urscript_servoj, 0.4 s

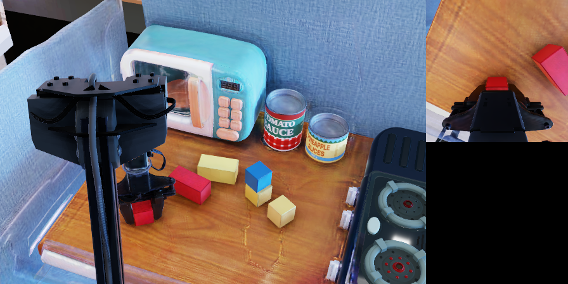R joints 27 24 21 0 44 -11, 284 148 18, -1 0 -100, 62 -79 -1, 29. Camera -166 -163 672, 66 29 -69, 40 -92 0
servoj([0.4679, 0.4213, 0.3724, -0.0065, 0.7619, -0.1904])
rq_move(112)

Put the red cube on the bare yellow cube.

servoj([0.2608, 0.2981, 0.3270, 0.0083, 0.9262, -0.5337])
rq_move(255)
